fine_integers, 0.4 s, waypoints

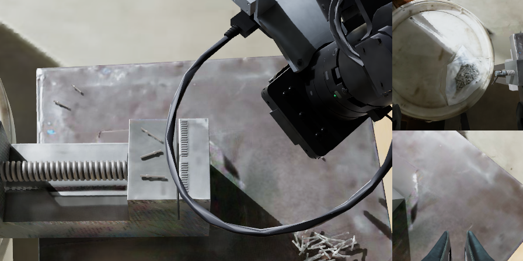R 361 -86 66, 30 27 -91, 68 -73 0, 15. L 273 348 310, 49 -2 -87, -2 -100 1, 98. Camera -2 -1 707, 47 -1 -88, 0 -100 1
36052,-8644,6603,-27304,-10787,-5773,1468,27333,34751,31003,30209,-312,7862,9820

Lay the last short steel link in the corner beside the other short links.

35248,-11052,5654,-27129,-10655,-6298,1628,27343,34747,31023,30201,-299,7875,9820
